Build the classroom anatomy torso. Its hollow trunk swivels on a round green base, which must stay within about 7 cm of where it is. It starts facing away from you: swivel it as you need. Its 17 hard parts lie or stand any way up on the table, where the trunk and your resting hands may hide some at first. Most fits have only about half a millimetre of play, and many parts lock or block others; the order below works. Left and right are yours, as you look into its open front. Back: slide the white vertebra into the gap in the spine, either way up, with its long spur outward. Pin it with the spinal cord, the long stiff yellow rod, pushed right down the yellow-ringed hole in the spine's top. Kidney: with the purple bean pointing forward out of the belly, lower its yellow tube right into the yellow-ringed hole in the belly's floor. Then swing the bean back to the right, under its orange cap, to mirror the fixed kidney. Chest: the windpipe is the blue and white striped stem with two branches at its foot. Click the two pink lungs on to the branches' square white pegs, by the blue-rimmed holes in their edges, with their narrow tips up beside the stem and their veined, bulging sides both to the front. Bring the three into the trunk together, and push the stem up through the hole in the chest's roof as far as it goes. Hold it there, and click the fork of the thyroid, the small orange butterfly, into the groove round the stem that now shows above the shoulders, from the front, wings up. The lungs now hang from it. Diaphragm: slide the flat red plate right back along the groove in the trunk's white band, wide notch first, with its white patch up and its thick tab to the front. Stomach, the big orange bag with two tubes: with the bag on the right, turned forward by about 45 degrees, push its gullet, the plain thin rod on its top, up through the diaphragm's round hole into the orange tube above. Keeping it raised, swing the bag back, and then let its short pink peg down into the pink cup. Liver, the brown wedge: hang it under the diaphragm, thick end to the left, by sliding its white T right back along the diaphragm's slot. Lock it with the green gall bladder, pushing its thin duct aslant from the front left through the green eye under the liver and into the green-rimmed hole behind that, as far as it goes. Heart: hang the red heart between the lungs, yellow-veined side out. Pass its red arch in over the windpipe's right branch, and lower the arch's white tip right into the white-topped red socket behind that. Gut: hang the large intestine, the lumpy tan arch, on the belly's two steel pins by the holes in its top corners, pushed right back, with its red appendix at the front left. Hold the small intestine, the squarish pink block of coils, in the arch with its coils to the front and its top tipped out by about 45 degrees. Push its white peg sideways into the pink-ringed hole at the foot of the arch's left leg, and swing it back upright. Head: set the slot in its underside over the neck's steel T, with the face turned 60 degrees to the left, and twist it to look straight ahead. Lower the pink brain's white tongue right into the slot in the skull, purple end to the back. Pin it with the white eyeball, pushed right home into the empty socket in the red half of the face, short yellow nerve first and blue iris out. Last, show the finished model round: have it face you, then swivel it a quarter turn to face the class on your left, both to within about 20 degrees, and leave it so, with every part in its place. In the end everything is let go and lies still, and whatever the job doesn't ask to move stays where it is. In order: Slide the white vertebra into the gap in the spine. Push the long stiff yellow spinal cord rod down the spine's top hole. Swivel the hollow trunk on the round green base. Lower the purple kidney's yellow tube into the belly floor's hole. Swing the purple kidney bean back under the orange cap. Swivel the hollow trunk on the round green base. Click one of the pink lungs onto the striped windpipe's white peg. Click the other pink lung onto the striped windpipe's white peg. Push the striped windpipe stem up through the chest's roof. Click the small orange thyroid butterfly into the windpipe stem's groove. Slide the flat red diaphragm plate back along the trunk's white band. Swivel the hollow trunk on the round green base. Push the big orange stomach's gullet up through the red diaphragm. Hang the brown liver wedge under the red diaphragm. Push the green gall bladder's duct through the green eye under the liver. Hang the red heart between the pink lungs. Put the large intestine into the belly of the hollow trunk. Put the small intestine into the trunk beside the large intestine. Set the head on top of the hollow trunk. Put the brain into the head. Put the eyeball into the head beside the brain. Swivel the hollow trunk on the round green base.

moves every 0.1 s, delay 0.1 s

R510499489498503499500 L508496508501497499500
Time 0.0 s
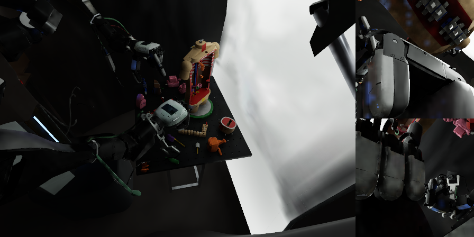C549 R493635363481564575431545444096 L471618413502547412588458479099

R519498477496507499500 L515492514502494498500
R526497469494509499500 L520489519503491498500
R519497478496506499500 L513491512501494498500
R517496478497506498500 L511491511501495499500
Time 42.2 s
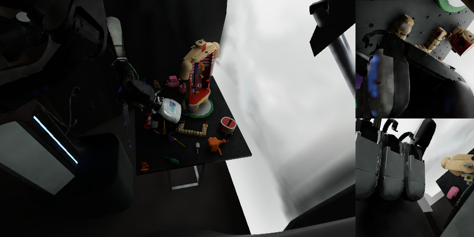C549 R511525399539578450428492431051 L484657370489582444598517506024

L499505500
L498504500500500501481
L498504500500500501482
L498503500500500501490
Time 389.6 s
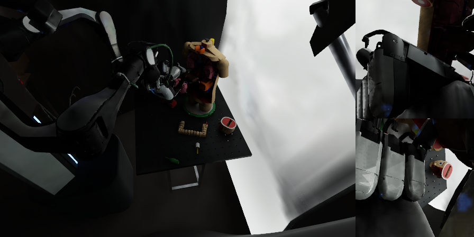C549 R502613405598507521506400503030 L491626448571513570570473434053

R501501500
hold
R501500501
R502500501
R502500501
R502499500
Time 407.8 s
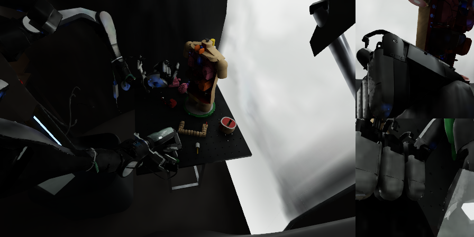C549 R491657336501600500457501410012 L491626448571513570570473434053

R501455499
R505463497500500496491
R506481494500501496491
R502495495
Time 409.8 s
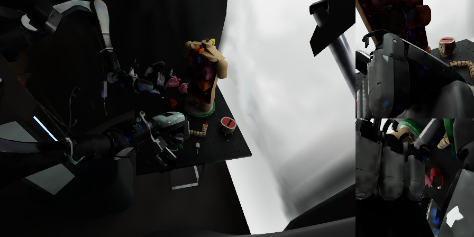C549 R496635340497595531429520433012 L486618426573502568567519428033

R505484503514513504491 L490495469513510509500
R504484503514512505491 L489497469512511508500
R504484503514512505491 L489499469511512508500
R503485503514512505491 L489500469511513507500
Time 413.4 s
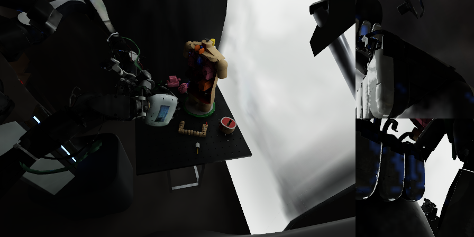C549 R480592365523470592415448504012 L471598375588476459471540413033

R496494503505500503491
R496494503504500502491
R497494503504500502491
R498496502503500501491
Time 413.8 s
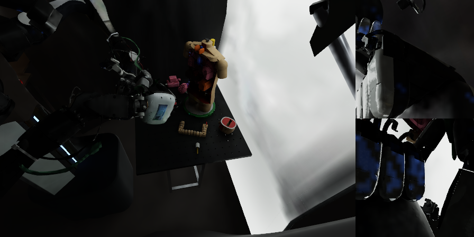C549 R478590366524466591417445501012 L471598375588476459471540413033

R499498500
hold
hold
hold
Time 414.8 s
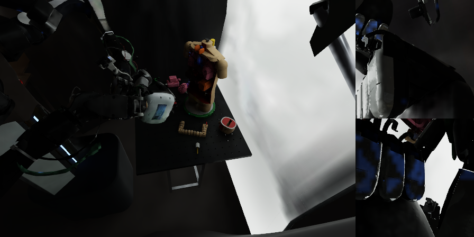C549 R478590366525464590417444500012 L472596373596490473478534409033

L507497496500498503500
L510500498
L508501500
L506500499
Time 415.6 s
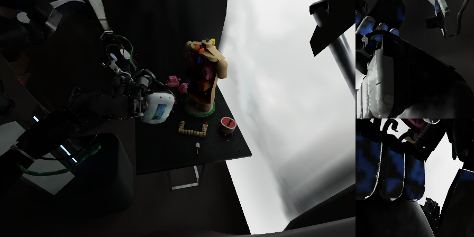C549 R478590366525464590417444500012 L476595371597495477480532408033

L503499500500500500469
L502500500500500500469
L501500501500500500483
R500499501501500500492 L500500500500500500490
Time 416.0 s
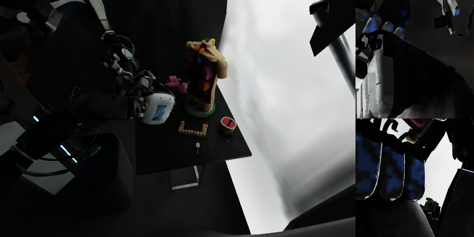C549 R478590366525465590417444501011 L478594371597496478480532407013

R500499501500500500492 L500500500500500500490
R500499501500500500492 L500500500500500500490
hold
hold
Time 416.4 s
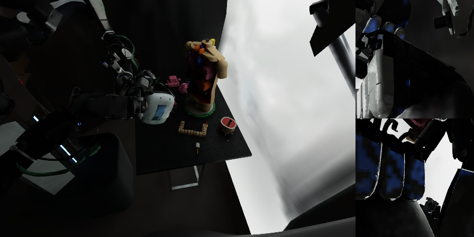C549 R478590366525465590417444501011 L478594371597496478480532407013

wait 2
R500500500500500500526
R500500500500500500526
R500500500500500500519
R500501499500500500513
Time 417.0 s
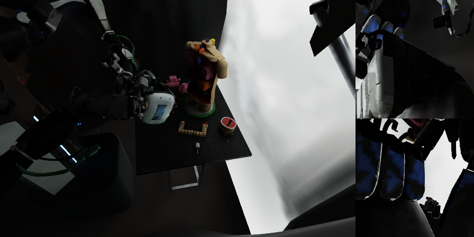C549 R478590366525464590417444501021 L478594371597495478480532407013

R500501499500500500509
R500501500499500500507
R500502500499500501506
R500501500500500500505
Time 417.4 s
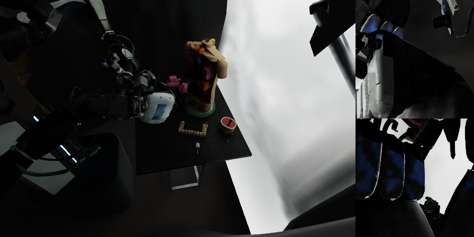C549 R478589366525464590417444501027 L478594371597495478480532407013

R500500500500500500505
R500500493
R501500487
R502499489
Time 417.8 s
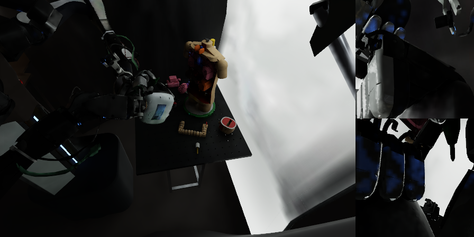C549 R477590365523465591417444500028 L478594371597495478480532407013

R503500489
R501500489
R501500489
R502500489
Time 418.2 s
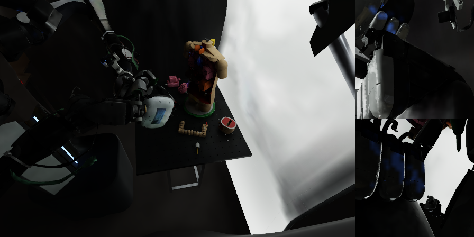C549 R478590362524465590417444500028 L478594371597495478480532407013

R501500490
R501500491
R502500491
R501500494
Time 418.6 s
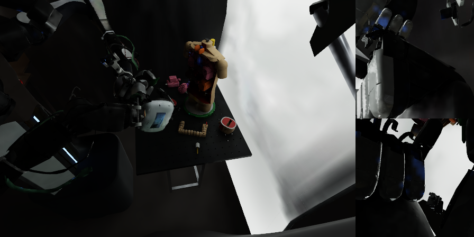C549 R478590359524465590417444500028 L478594371597495478480532407013

R501499496
hold
hold
hold
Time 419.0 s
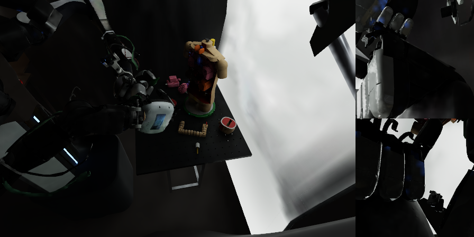C549 R478590358524464590417444500028 L478594371597495478480532407013

hold
R513508502495499497527 L503505505497499506490
R526515506489498494527 L507510511495497511490
R526516508488497495521 L507510512495497510490
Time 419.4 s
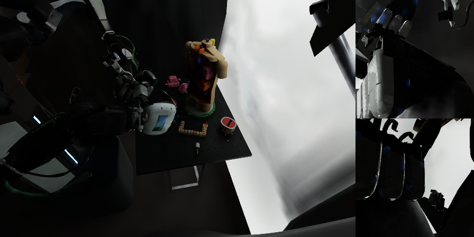C549 R481592357524467591416446503038 L478595371598499478479529406013

R524516515489495494513 L507510513495497511490
R526519517488495493509 L509510515495497512490
R522518516489495494507 L508508513496497510490
R519520519490494495505 L507508514495497509490
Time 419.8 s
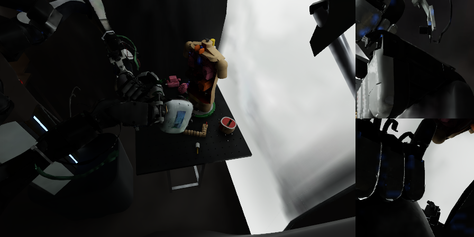C549 R491598360519480596411454508050 L480599375597514481478518404013

R519522522489493494505 L507510514494497511490
R517523522489493494505 L507510514495497510490
R514524525491492495500 L507508514495496509490
R512527527491491495500 L506509514495496510490
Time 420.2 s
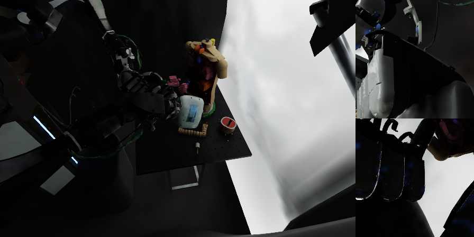C549 R499606366511493599408463507051 L483602380595526483480508402013

R511528527490491495500 L506509514495497511490
R507529528491490496500 L506508514494497510490
R504531529492490497500 L506507515494496509490
R502532529492490497500 L505509514494496510490
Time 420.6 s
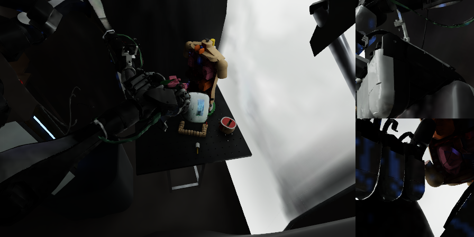C549 R504616375500505600405469501051 L485605384591538484484497401013

R500521520495493498500 L503506510497498506490
R497521520496493498500 L503505510496498506490
R496527522495492497500 L504506512494497508490
R497534522492491497500 L505508514494496509490
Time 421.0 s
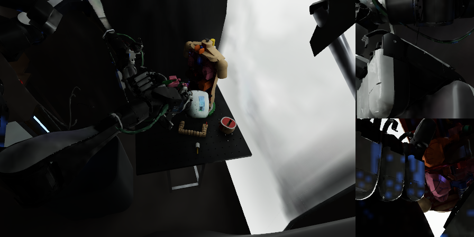C549 R504625382490512599404473494051 L485608388587547484487489401013

R495522519495493499500 L504505511497498505490
R496509512499496500500 L504506513495497508490
R498503505 L505509517491496512490
R501501500 L505510521489495513490
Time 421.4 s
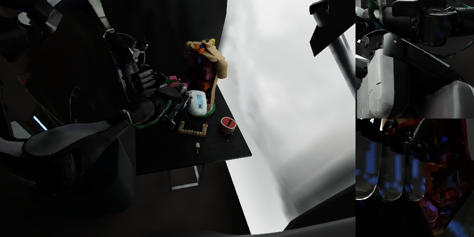C549 R503632389482517597404474487051 L487611392581556482493479402013

L505510523490494513490
L504509522489494513490
L504507522489494513490
L504506523488494512490
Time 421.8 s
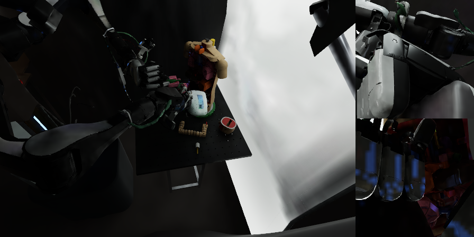C549 R503632388483518597404474488051 L488615399570568477505464407013

L504505523488494511490
L503504515493496507490
L503502513494497505490
L502502513493497506490
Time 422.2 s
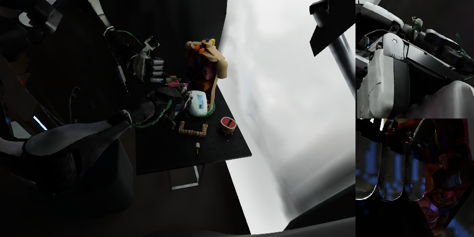C549 R503632388483518597404474488051 L489617406561574471517452414013

L502502515493496506490
L502501512496497504490
L504500507
L507500503
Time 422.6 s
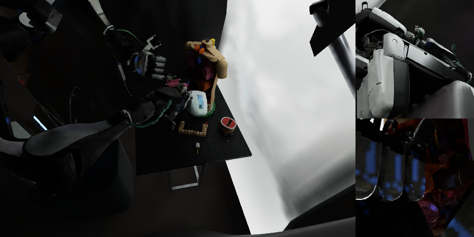C549 R503632388483518597404474488051 L489617409557576467523447418013

L509500502500500501490
L507500501
L506500501
L505500501
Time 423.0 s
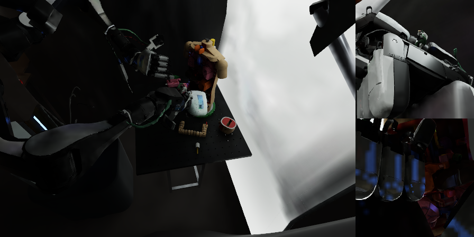C549 R503632388483518597404474488051 L491617410556576468524448418013

L505500501
L503500500
hold
hold
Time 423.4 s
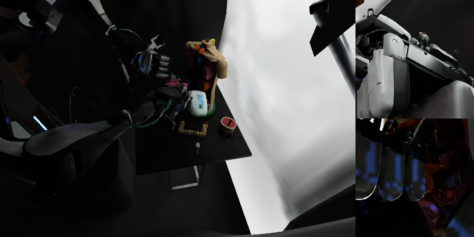C549 R503632388483518597404474488051 L493618411556576468524448418013

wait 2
L502501500502500500490
L504503500505500500490
L505503500507501500490
L505503500507501500490
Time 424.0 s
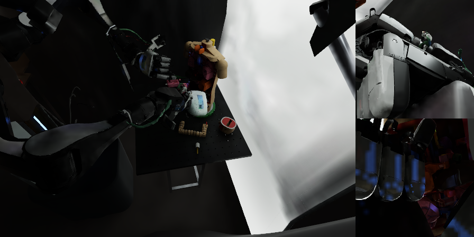C549 R503632388483518597404474488051 L493618410556578471524451416013

L505502501504500500490
L506502501
L506501501
L506501501
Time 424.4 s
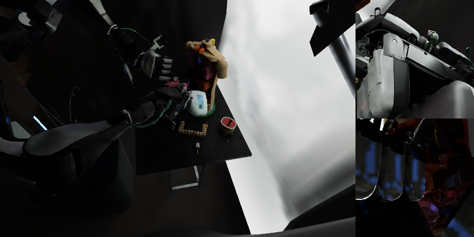C549 R503632388483518597404474488051 L495619411555579474524455414013

L506501500
L506501501
L504500500
hold
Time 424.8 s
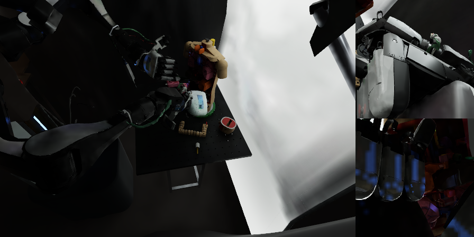C549 R503632388483518597404474488051 L497619411555579474524455414013

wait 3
L500500499
L500500498499500500490
L500501497498500501490
L501501497
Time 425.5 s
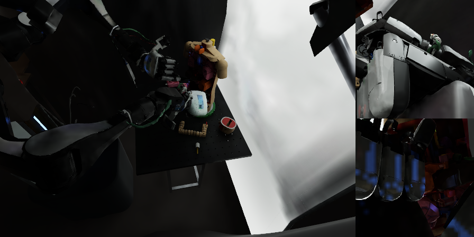C549 R503632388483518597404474488051 L498619410555579474524455414013

L502500499
L502500500
L502500500
L502501500
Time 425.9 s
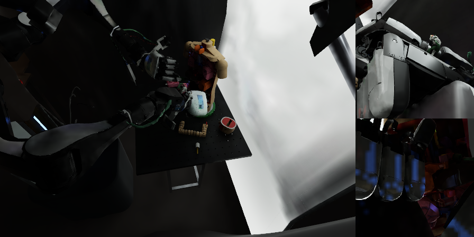C549 R503632388483518597404474488051 L498620410555579473524454414013

L502501500
L503500500
L502500501
hold
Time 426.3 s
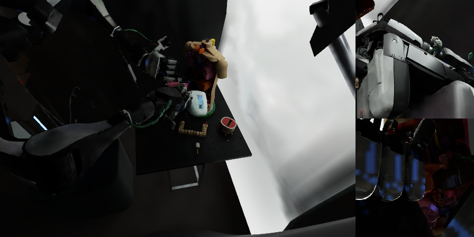C549 R503632388483518597404474488051 L499620410555579473524454415013

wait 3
L500501500
L500502500
L501502500
L502501500
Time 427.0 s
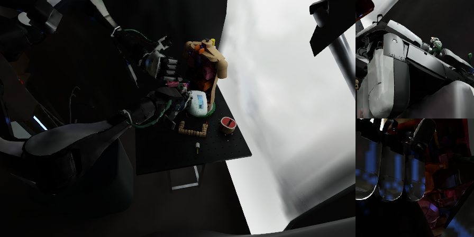C549 R503632388483518597404474488051 L500620410555579473524454415013

L503501501
L503501501
L503501500
L504502500
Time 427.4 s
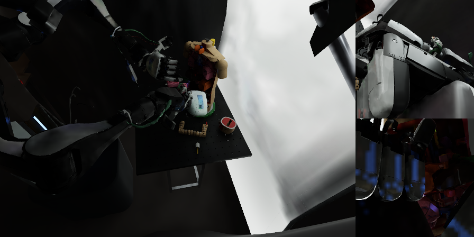C549 R503632388483518597404474488051 L500620410555579472523454414013

L503502500
L503502500
L503502501
L502502501
L502501501
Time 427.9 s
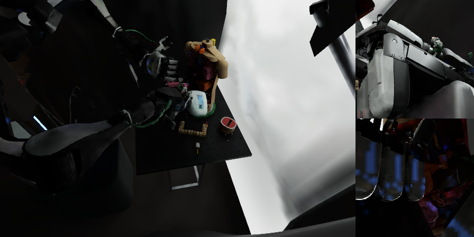C549 R503632388483518597404474488051 L500620410555579472523454414013

L502501501
L501501501
L501501502
hold
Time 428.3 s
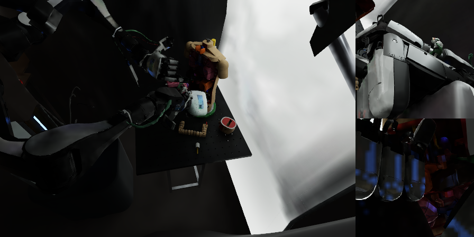C549 R503632388483518597404474488051 L501620410555579472523454415013

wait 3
L499501502
L498500502
L497500502
L496499501
L496498500499501503491
L496495498498501505491
L497495499498501506491
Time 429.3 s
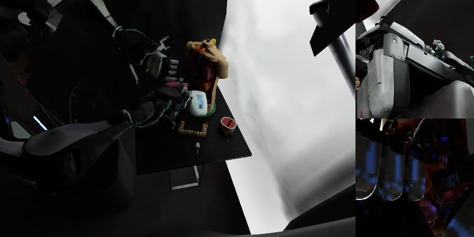C549 R503632388483518597404474488051 L501620411553580472526454415013

L497495500499501506491
L498497500499501503491
L499498500
L499499498
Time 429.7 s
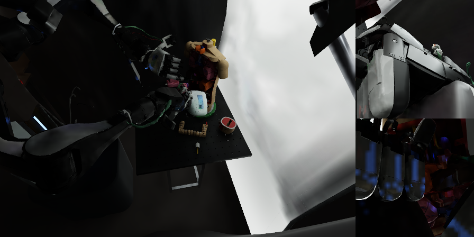C549 R503632388483518597404474488051 L501619411547583471529454416013

L499499498
L498499498
L498499498
L497499498
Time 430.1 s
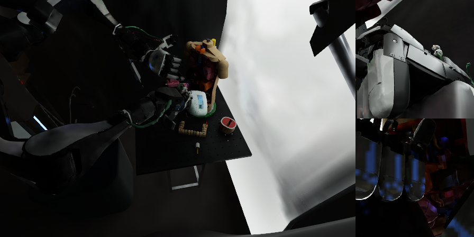C549 R503632388483518597404474488051 L501619411547583471529454416013

L498499499
L498499499
L498499499
hold
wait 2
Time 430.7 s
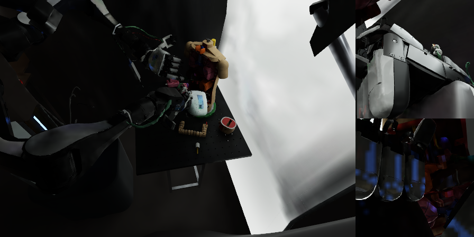C549 R503632388483518597404474488052 L501619411547583470529454416013

L501500500
L502500500
L503500500
L503501499
L504501500
L504501500
L504500500
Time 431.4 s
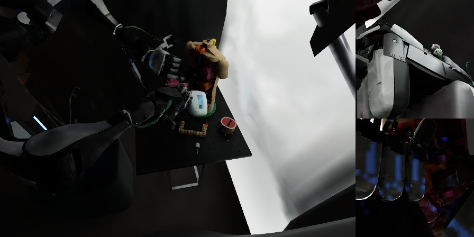C549 R503632388483518597404474488052 L502619411547583470528454416013

L504501501
L503501500
hold
hold
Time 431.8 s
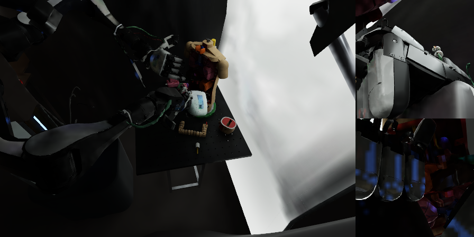C549 R503632388483518597404474488052 L503620411547583470528454416013

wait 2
L502501500
L503501501
L503501501
L502500501
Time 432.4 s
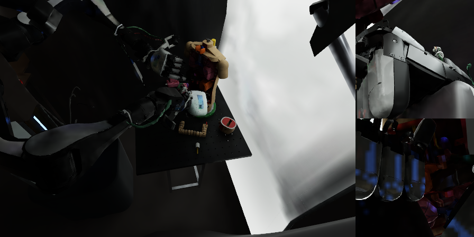C549 R503632388483518597404474488052 L503620411547583470528454416013

L502500501
hold
L502500500
L502500500
